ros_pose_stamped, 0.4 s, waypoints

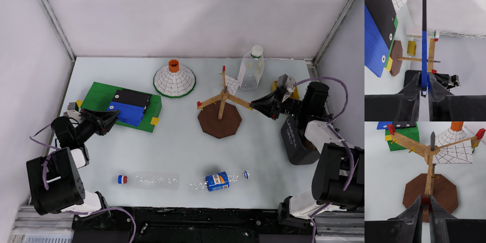R 361 -206 201, 40 91 -11, 92 -40 0, 9. L 335 281 171, 85 -51 -11, 10 -4 99, 5. Camera -180 27 983, 51 2 -86, 2 -100 -1
right_pose: {position: {x: 0.3609, y: -0.2058, z: 0.2006}, orientation: {x: -0.623, y: -0.406, z: -0.559, w: 0.366}}
right_gripper: {position: 0.0094}
left_pose: {position: {x: 0.3348, y: 0.2807, z: 0.1715}, orientation: {x: 0.645, y: 0.374, z: 0.325, w: 0.582}}
left_gripper: {position: 0.0048}

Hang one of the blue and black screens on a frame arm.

right_pose: {position: {x: 0.3608, y: -0.2057, z: 0.2007}, orientation: {x: -0.623, y: -0.406, z: -0.559, w: 0.366}}
right_gripper: {position: 0.0000}
left_pose: {position: {x: 0.3181, y: 0.2349, z: 0.1787}, orientation: {x: 0.736, y: 0.189, z: 0.415, w: 0.500}}
left_gripper: {position: 0.0000}
